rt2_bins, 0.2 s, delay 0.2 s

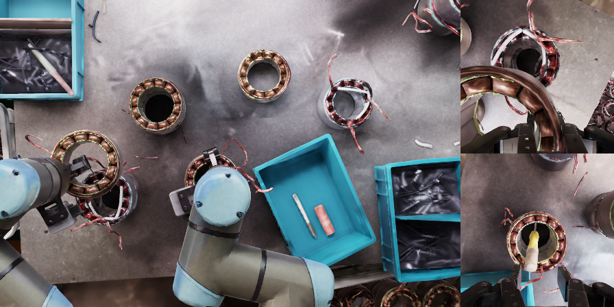R 494 -310 225, 1 -5 -100, 94 33 -1, 46. L 507 -6 225, 0 1 -100, -45 90 0, 25. Camera 560 -254 1158, -1 -8 -100, 0 -100 8

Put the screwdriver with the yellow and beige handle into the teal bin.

0 126 127 110 93 118 118 121 128 128 128 128 128 128 255
